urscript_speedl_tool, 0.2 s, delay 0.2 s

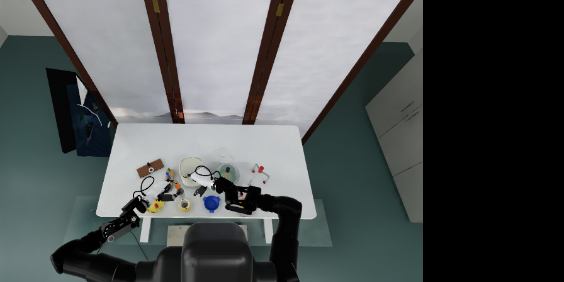R -89 1107 367, -73 61 -32, -50 -14 85, 86, tips -54 104 182, -49 204 190, -58 128 143, -77 133 132, -96 140 122. L -139 1090 340, 94 35 3, -3 -1 100, 17, tips 38 118 198, 41 172 209, 43 126 150, 64 130 145, 85 133 139. Camera 1269, 1 87 49, 100 -1 0

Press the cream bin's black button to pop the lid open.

speedl(in_tool([-0.059, 0.114, -0.044, 0.05, -0.23, -0.11]), a=5) # right
rq_move(0) # right
set_thumb([0.000, 0.000, 0.000]) # right
set_index([0.000, 0.000, 0.000]) # right
set_middle([0.000, 0.000, 0.000]) # right
set_ring([0.000, 0.000, 0.000]) # right
set_little([0.000, 0.000, 0.000]) # right
speedl(in_tool([0.000, -0.002, 0.001, 0.00, 0.00, 0.00]), a=5) # left
rq_move(255) # left
set_thumb([0.000, 0.000, 0.000]) # left
set_index([0.000, 0.000, 0.000]) # left
set_middle([0.000, 0.000, 0.000]) # left
set_ring([0.000, 0.000, 0.000]) # left
set_little([0.000, 0.000, 0.000]) # left
